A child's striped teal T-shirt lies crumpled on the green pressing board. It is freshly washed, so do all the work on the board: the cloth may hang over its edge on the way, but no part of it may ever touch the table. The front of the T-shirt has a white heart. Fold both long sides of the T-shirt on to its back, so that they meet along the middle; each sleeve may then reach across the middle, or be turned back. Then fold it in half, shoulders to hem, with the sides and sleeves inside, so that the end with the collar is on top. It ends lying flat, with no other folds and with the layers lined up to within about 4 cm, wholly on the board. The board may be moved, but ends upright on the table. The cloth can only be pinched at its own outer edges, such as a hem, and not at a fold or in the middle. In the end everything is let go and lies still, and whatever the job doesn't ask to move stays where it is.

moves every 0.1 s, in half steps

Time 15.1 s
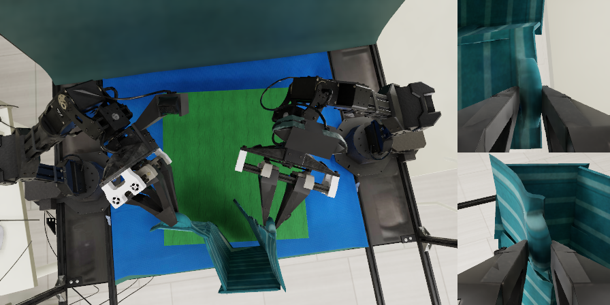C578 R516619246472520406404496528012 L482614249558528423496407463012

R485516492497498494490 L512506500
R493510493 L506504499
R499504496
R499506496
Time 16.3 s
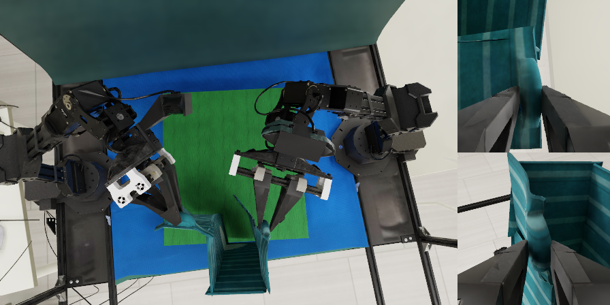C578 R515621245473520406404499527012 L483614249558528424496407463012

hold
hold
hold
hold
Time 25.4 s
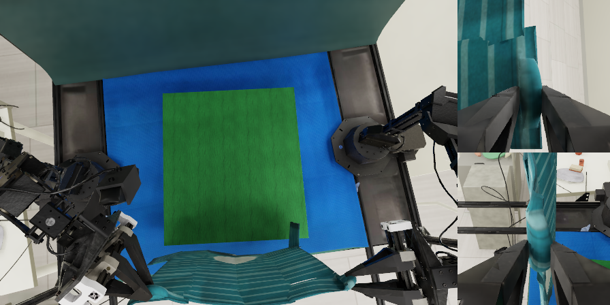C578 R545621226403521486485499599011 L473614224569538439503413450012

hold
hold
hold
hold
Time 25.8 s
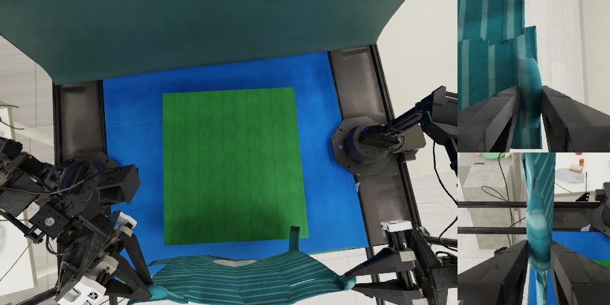C578 R545621226403521486485499599011 L473614224569538439503413450012

hold
hold
hold
hold
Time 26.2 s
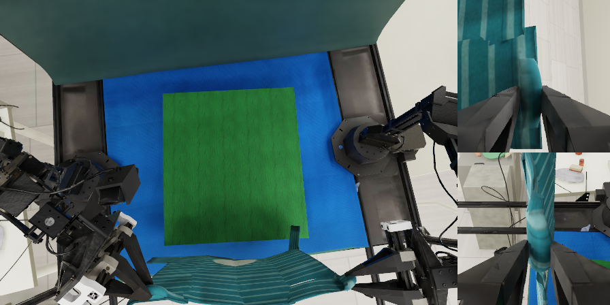C578 R545621226403521486485499599011 L473614224569538439503413450012

hold
hold
hold
hold
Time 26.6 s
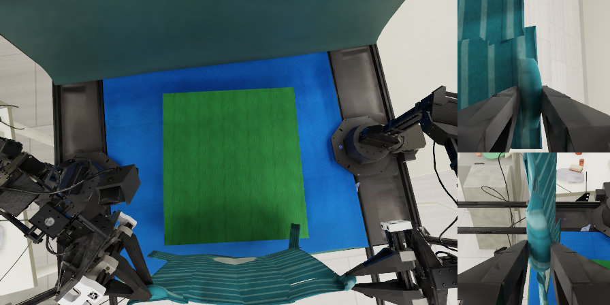C578 R545621226403521486485499599011 L473614224569538439503413450012

hold
hold
hold
hold
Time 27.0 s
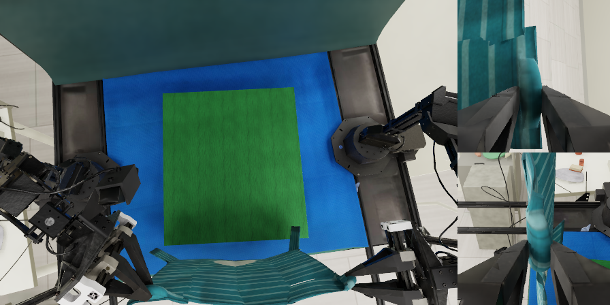C578 R545621226403521486485499599011 L473614224569538439503413450012

hold
hold
hold
hold
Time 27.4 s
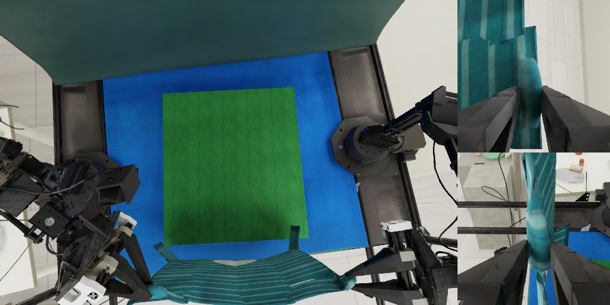C578 R545621226403521486485499599011 L473614224569538439503413450012

hold
hold
hold
hold
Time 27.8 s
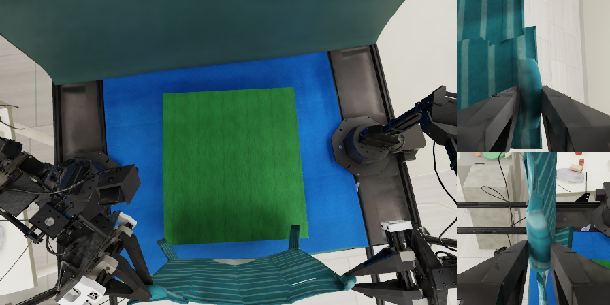C578 R545621226403521486485499599011 L473614224569538439503413450012

hold
hold
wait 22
R499524508498504500490 L501524508
R500546514496506499490 L500548516
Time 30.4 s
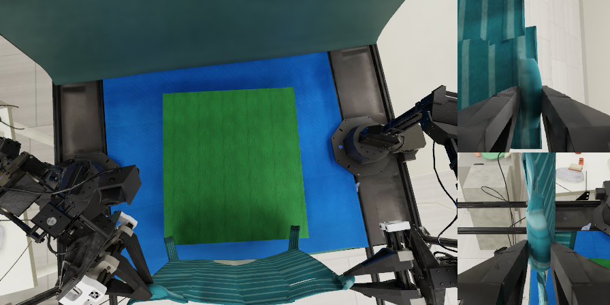C578 R545624226403521487486500599011 L473616224569538439503414450012

R499560534496510499490 L499558536502498500490
R498556554494512499490 L498560554
R498544570492512499490 L498550570504498501490
R497538578490512499490 L497544578
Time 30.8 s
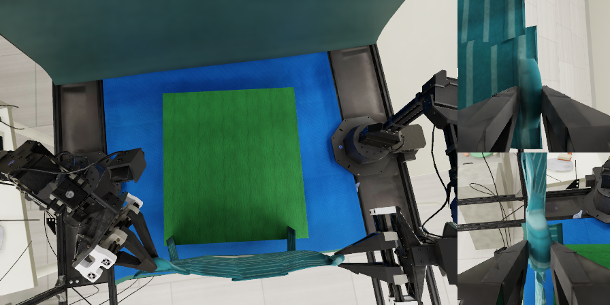C578 R545632232403522491491505600011 L472624232570539440503414448012

R496530572490512499490 L498536570504498503490
R494530572490512499490 L498534570504500503490
R495530576490512499490 L496534572506502503490
R495532580490512499490 L497534580505500505490
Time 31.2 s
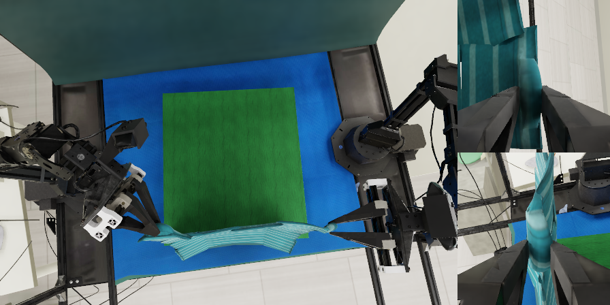C578 R544637247403522496499514599011 L472630246570541442502417445012

R495534580490512497490 L497534582505500505490
R493536578488512496490 L495536578504500503490
R495538578488514496490 L495538578504500503490
R494548574491514495490 L496544574504500503490
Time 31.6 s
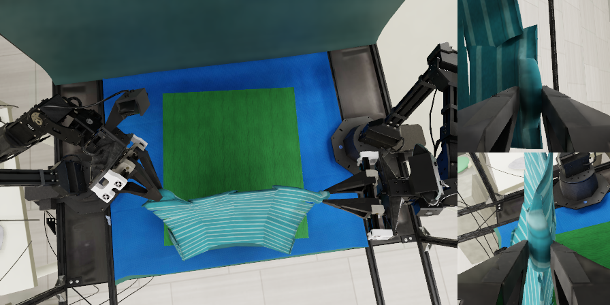C578 R544641261403523501507523597011 L471635261571543444503419441012

R494554570491514495490 L496548572504500503490
R495556564491512493490 L498552568503502505490
R493562562491514493490 L497554566504502503490
R494568558491514491490 L497562562503502505490
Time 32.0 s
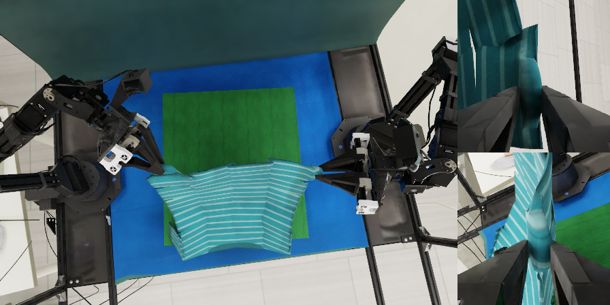C578 R543649273404526507515531594011 L470643273570546446503422437012

R494572556493514491490 L497566562501500504490
R497552536497510494490 L498546540
R495554536497510494490 L500548540500500502490
R494564540495512491490 L500556544502502502490
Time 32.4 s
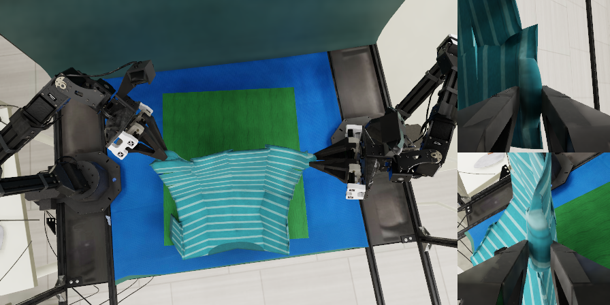C578 R543657280405529511521536591011 L469651281570548448504424435012

R495574552493516489490 L500568557502502502490
R495554536497512492490 L500548540
R495556534497510492490 L499548538500500502490
R496564540495510491490 L498556542502502502490
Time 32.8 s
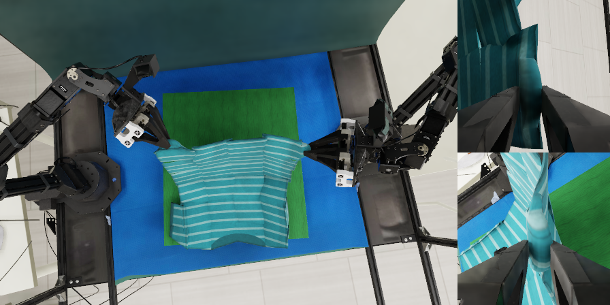C578 R542665288407533516529540587011 L469660288570551449504427432012

R495574552493514489490 L498566556502500502490
R495558538497512492490 L498548540
R495560536497512490490 L499550538500500502490
R497566538495512489490 L498558542502502502490
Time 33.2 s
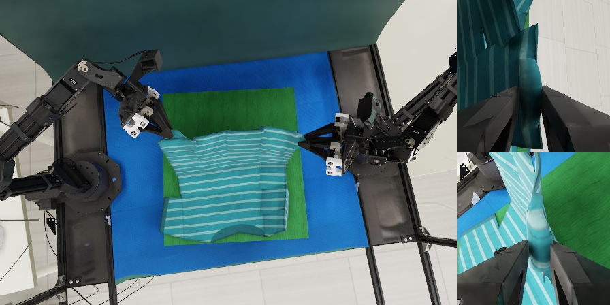C578 R542672294409536519535543583011 L469667295570552451504429430012

R495576550494514487490 L496568554504500503490
R497558538497510490490 L496548540
R497558536499512490490 L496548540502500502490
R496566540498514488490 L498556544506500501490
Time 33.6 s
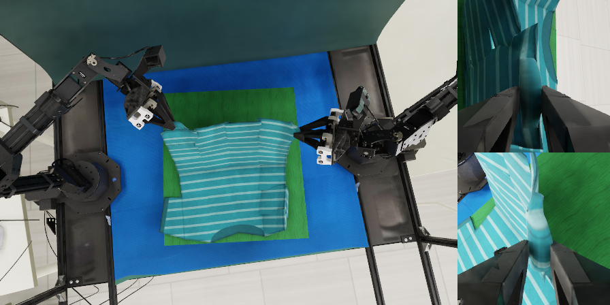C578 R541682302412541525543545578011 L468677304569555453504433426012

R497578552496516485490 L496570554506500501490
R497560538500512488490 L497548538
R497560538500512488490 L495548538504500501490
R496568540498512486490 L496556542506500501490
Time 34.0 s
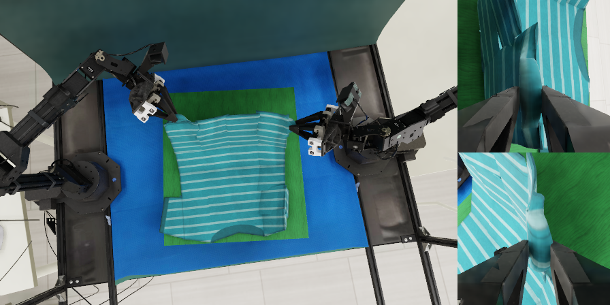C578 R541689308415545529550545574011 L468684310569558456504436423012

R496580554496518483490 L495568552508498501490
R498562540498514486490 L495548536
R499564536498512486490 L495550538502498502490
R498570540496512483490 L494556542504500501490
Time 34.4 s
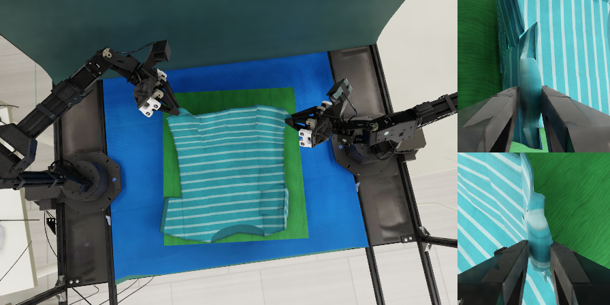C578 R540699317421550535559545568011 L468695319569561460505441419012

R498580554495518481490 L493568551506500501490
R500560540496512485490 L493548535
R501562538494512485490 L493548535502498502490
R500568542492512483490 L494556540502500500490
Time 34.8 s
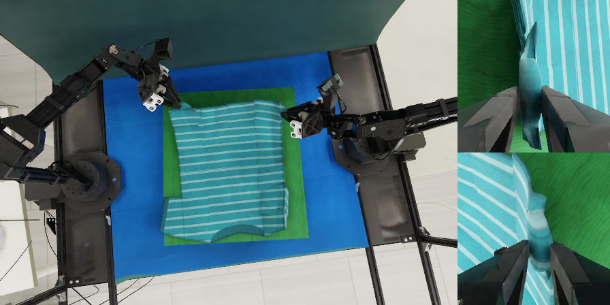C578 R539707324427556539566544561011 L467704326568563463505445416012

R503580553489516478490 L495566550504500501490
R503560537492510485490 L493546533
R503558537490512484490 L493544533
R502562541488512482490 L494548540500500500490
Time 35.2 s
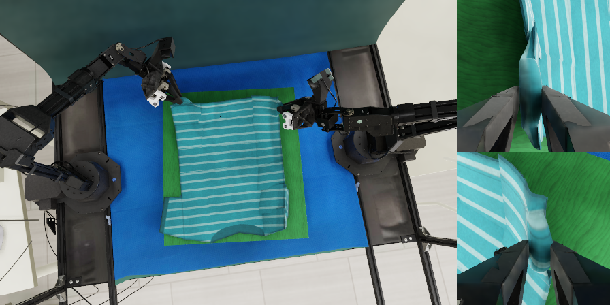C578 R539716331434564541574542553011 L467713333567565464505447415012

R503566549486514482490 L493550548
R505550537488512486490 L496532540
R502538529490508488490 L498524532500498498490
R499532524490508488490 L498520530
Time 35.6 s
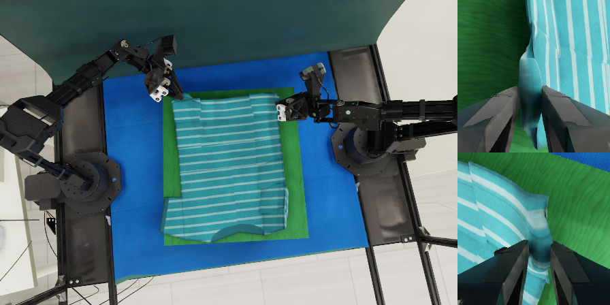C578 R539724338442571540580539546011 L466720340567565465506448415012

R496526526491508491490 L498518528
R497524522491508493490 L497514524
R498520518493506493490 L497508520
R498516516493504493490 L500506516
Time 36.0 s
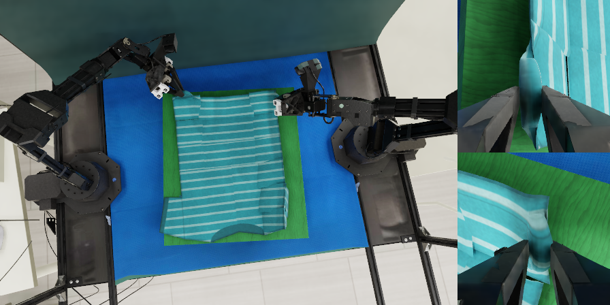C578 R539728341446575539583538541011 L466724343567566465506448415012

R498514514495504495490 L498506516
R498514514495504495490 L498504516
R498514512495504495490 L498504516501500496490
R498512512495504495490 L498500514
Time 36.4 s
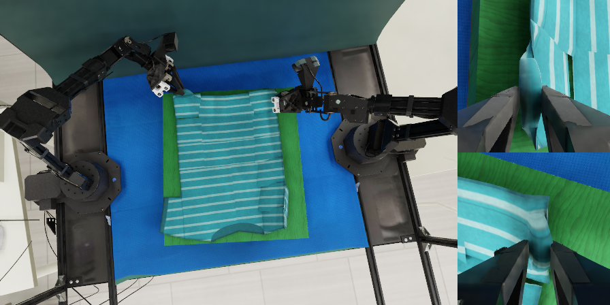C578 R539729343449577538584537538011 L466726345567565465505448415012

R499508508 L499498510
R499506504 L497498506
R500504502 L496496501
R498504502 L498496502
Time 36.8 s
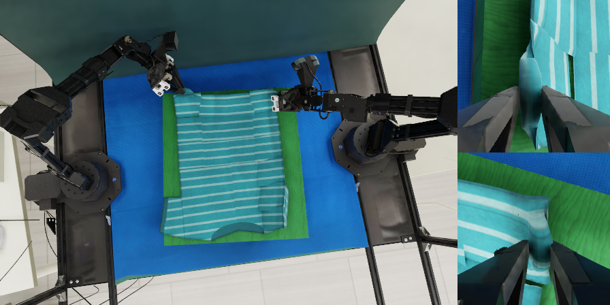C578 R539730344449577538585537537011 L466726346567565465505448415012

R500504502 L496496501
R498504502 L498496502
R500504502
hold
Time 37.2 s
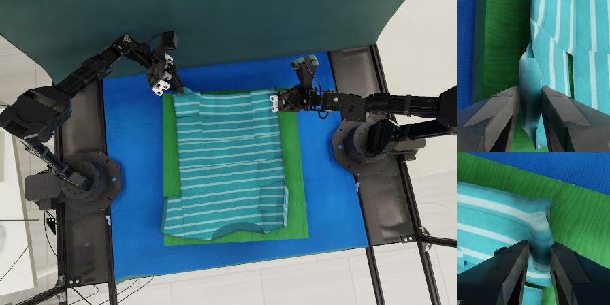C578 R539730344450578537585537537011 L466726346568565465505448414012

hold
hold
hold
hold
R500500498502500500518 L500500502500500500518
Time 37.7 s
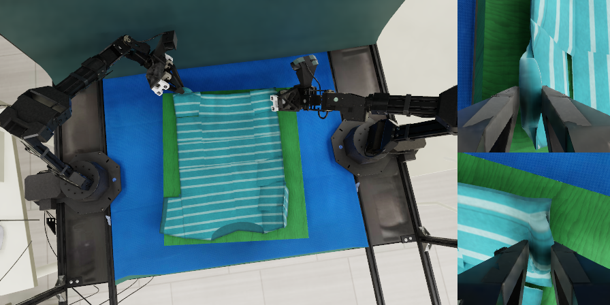C578 R539730344450578537585537537011 L466725346568565465505448415012

R500500498502500500518 L500500500500500500518
R500500498500500500514 L500500500500498500514
hold
hold
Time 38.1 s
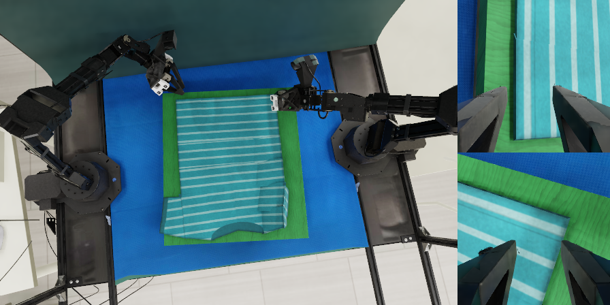C578 R539730344450578538585537537028 L466725347568565465505448414028

hold
hold
hold
hold
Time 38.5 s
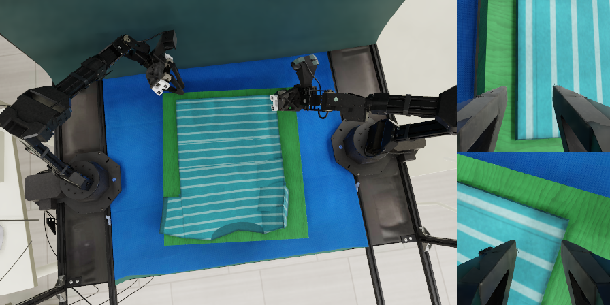C578 R539730344450578538585537536028 L466725347568565465505448414028

R501482482497500495500 L499494476506508503500
R500464468491500493500 L498488455511516508500
R496456459487500492500 L500482443519524511500
R498460459483502490500 L503486438522530513500
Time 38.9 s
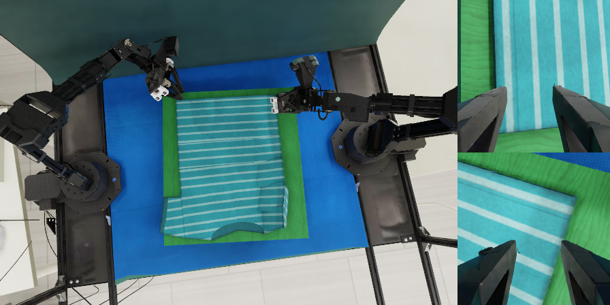C578 R539727340454582535587534535028 L465724342564569464502453412028

R498470459482504487500 L500490439524534515500
R498476459480504487500 L498494445526534518500
R497482461480504485500 L497496447526536518500
R497490463478504483500 L497498449526536518500
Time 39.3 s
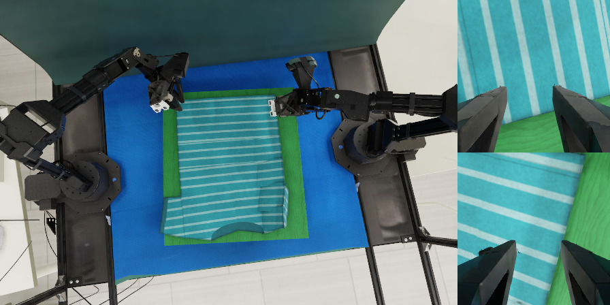C578 R539723333464590525591530528028 L465723332547580464486466407028

R497494461478504483500 L497498449526536518500
R497496461480504485500 L497498451528536518500
R498496459480502485500 L496498453528536518500
R498498459478502485500 L499498451528536518500
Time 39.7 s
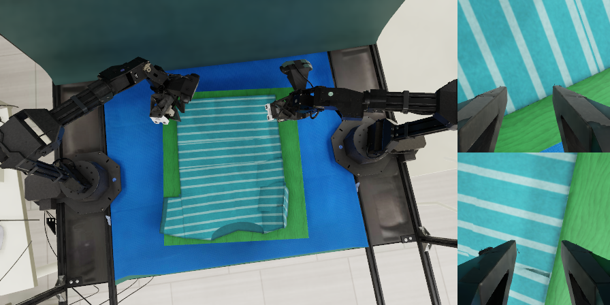C578 R540723326473595514595523522028 L465723323531590468468478408028

R497498461478502485500 L497498451526534518500
R497498461478504483500 L496498453526534518500
R497498461478504483500 L496500453526534518500
R498496459480504485500 L496502453526534518500
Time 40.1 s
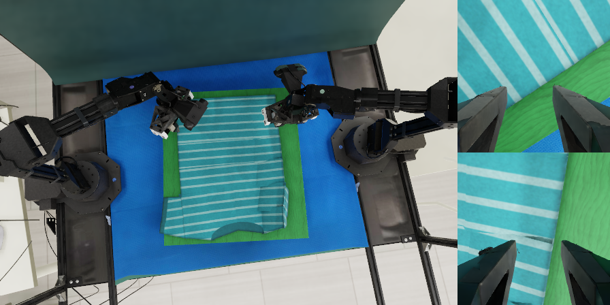C578 R540723320484599502597516518028 L465723315516596477451488414028

R498496459480504485500 L496502455528534518500
R498498459478504485500 L494502455528534518500
R498498459478504485500 L494502455527534520500
R498498459478506485500 L496502455528534518500
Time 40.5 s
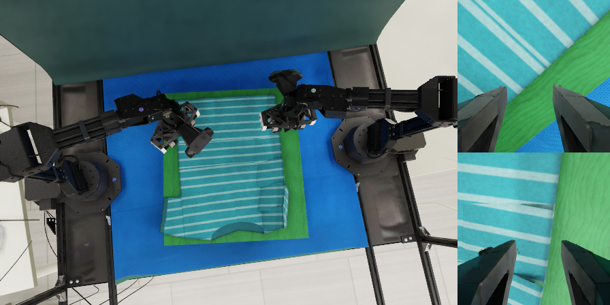C578 R540723314493599490599508514028 L465723307502600490434494425028

R498498459478506483500 L498502455528534518500
R498498459478506483500 L498502457528532518500
R500498460478506483500 L496502459528532518500
R500498460478506485500 L498502457528534518500
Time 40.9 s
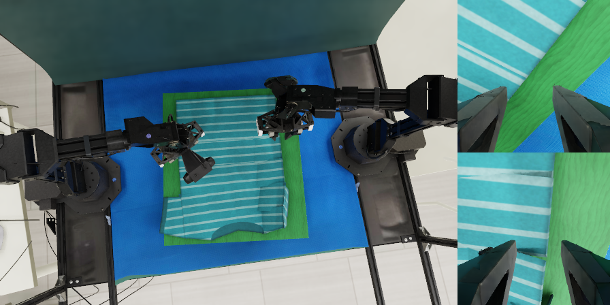C578 R540724307503598478599499511028 L464723298492599506421497439028

R500498460478506485500 L500504458528534518500
R500498458478504485500 L500508458528534518500
R500496458478506483500 L502508460528534518500
R498496457476506483500 L502508460530534518500
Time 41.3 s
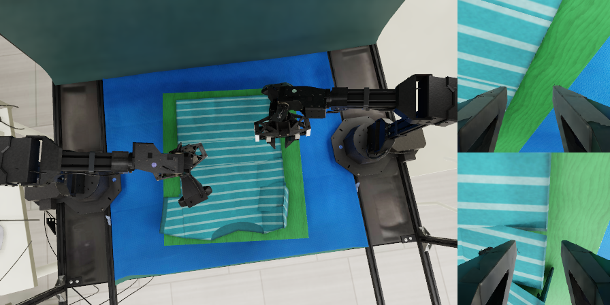C578 R540725301512593466599491509028 L464723290485596523410496457028

R500498458476506483500 L502510460530532518500
R500498460478506485500 L504510458530532516500
R499498462480506485500 L505510462528532516500
R499498464482504487500 L507510467524528514500
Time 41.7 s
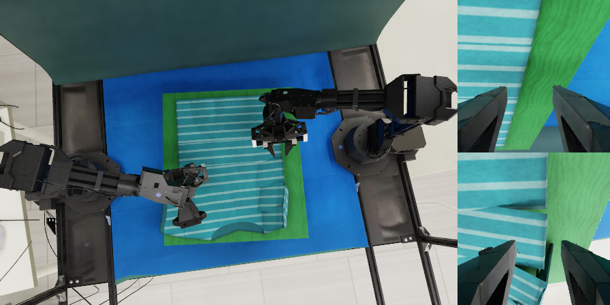C578 R540726295519587455598482508028 L464725282481590540404491475028

R498498469483504490500 L506508475521522511500
R499496480489502492500 L508502487515514506500
R500494484491502495500 L510500489512512504500
R501494482493502495500 L509500491512512502500
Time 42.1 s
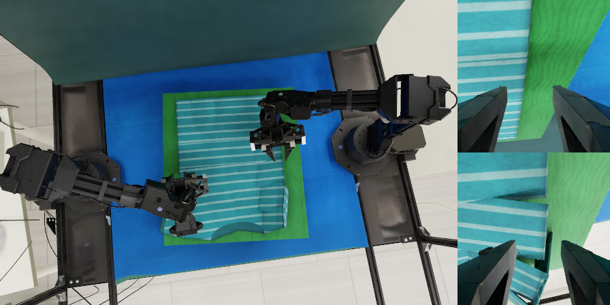C578 R540726292523583450597479509028 L464726279481586548402488482028

R501494482491504495500 L508502487514514504500
R501496480491504493500 L506502485513514506500
R501496482491504493500 L506502487513514506500
R501496482491502495500 L508500489512512504500
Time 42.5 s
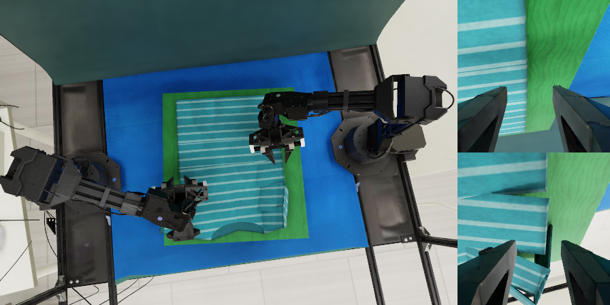C578 R540726290525581447597476508028 L464727277481583553402486488028

R500494486494502497500 L509500493510508501500
R499492490 L508498499506504501500
R499492492 L508498501
R499492494 L508498501
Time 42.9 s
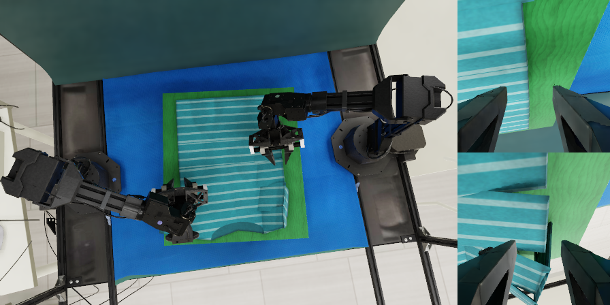C578 R540727289525580445596475508028 L464727276482582555402485490028

R499492494 L508498501
R501494494 L508498501
R501494496 L506498503
R500496498
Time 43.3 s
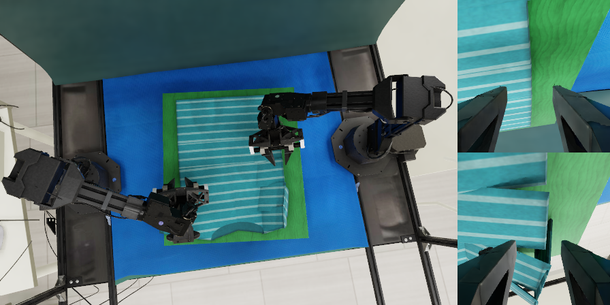C578 R540726289525579445596475508028 L464727276482581556402485490028

R500496498
R500496498
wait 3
R503506496500498488500 L500518502
R507512493501498478500 L499530504
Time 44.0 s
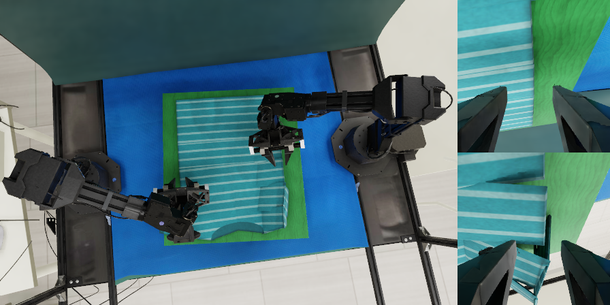C578 R541726288528578444596472508028 L465728276482581556402485491028

R509520491502496472500 L499538504
R509518495503496480500 L493528505
R506518499502498486500 L493524505
R504520499501500490500 L493524507
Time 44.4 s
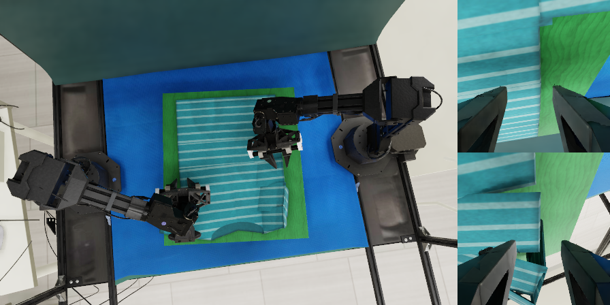C578 R542727287536576445592463509028 L466732276483581556401485492028

R504522501499500490500 L493526505
R504524501501498492500 L493524505
R504524501501498492500 L493522507
R504522499501498492500 L493522507
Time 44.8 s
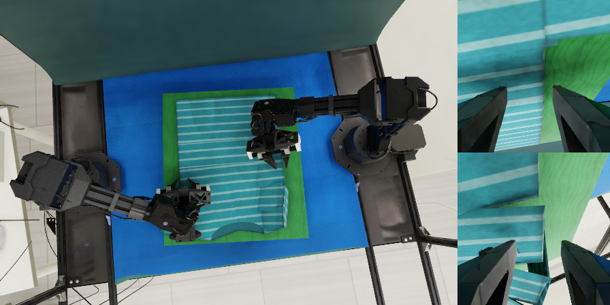C578 R542730287539575446591459509028 L466735276483581556401485492028

R504520499499500492500 L493520507
R504516501501500494500 L493520505
R502512500 L491520505
R502510500 L494518503
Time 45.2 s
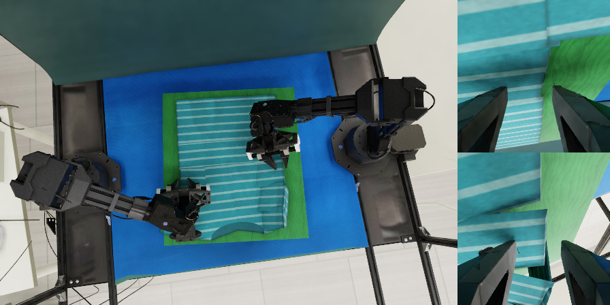C578 R542731287540574446590458509028 L466735276484581557401486492028

R504510501 L493518505
R502510500 L493518505
R502508500 L493518505
R502504502 L494518503
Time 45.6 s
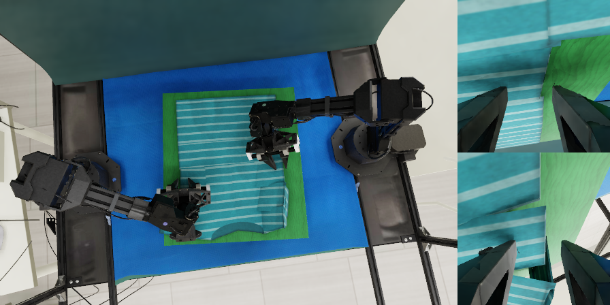C578 R542732287541574446590457509028 L466735276484581557401486492028

R504504503 L492518503
R502502500 L491518505
L491518505
L492518503
L492518503
L492518503
R502498500498500498472 L491510505500496502472
R500494500500500500472 L492504503500498502472
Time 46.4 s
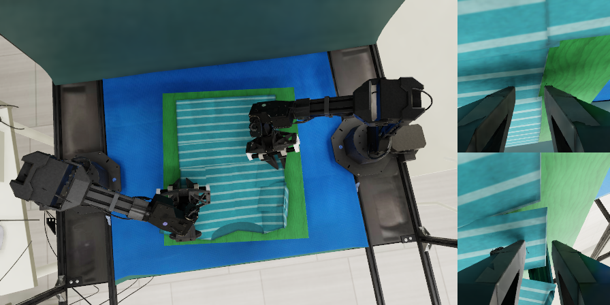C578 R542732287541573446590457509014 L466735276484581557401486491015

R498490500500500500485 L492500503500498502483
R496490499500500500489 L493494505500498500490
R494488499500500502489 L493488505498498500490
R492488499500500502489 L495484503498498500490
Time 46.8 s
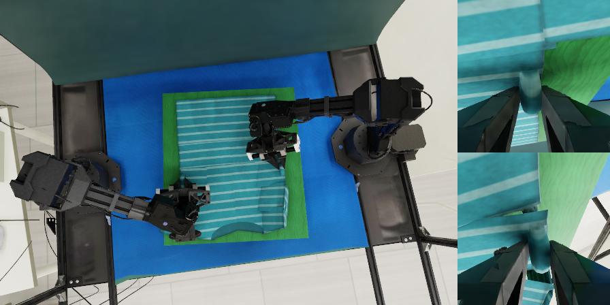C578 R543731287542573446589455509012 L465735276483580557401485491012

R492488499 L495486503
R494490499 L497490504
R494492499 L499492504
R494494499 L500492502
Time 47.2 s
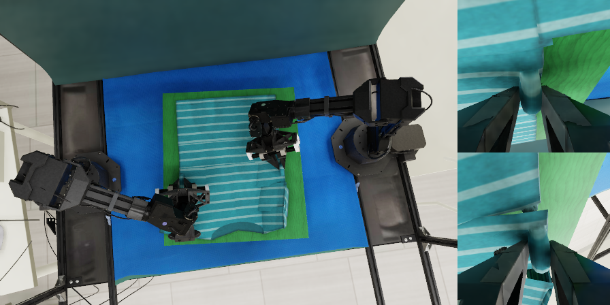C578 R542731287542573446589455509012 L465734276482580557402485491012

R494494501 L499492504
R494494499 L499496504
R496494499
R498496500
